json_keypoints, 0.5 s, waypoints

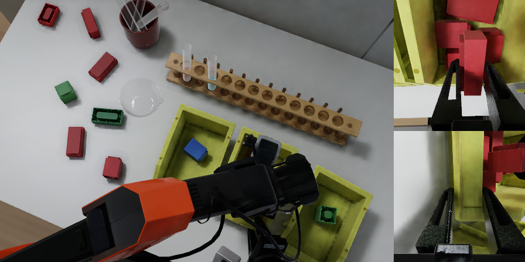R 285 -44 43, 66 46 -59, 66 3 75, 27. L 332 -6 79, 19 -1 -98, 5 -100 2, 23. Camera 178 29 937, 25 12 -96, 42 -91 0
{"right": {"points": [205.6, -99.6, 114.1, 269.4, -44.9, 25.3, 300.2, -43.4, 60.7]}, "left": {"points": [309.5, -5.4, 197.1, 333.4, -27.4, 79.7, 331.3, 15.2, 79.0]}}

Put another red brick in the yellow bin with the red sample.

{"right": {"points": [205.6, -99.6, 114.2, 273.7, -44.5, 30.4, 296.0, -43.5, 56.1]}, "left": {"points": [310.9, -4.9, 182.7, 333.3, -21.6, 64.7, 331.6, 12.7, 64.5]}}
